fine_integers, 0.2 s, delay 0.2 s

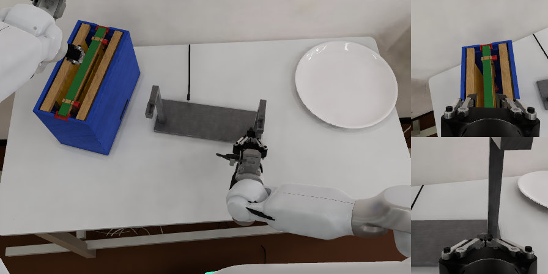R 592 -116 37, 85 -13 -50, -16 -99 -1, 0. L 674 331 295, 45 3 -89, -31 -93 -19, 36. Camera 108 26 1081, 40 -1 -91, -2 -100 0
59185,-11636,3739,26554,-2228,15279,0,67445,33087,29540,-29020,5300,-6835,3639

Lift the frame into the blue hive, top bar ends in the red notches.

58974,-14696,3563,26360,-2352,15184,0,67446,33086,29544,-29031,5317,-6813,3606
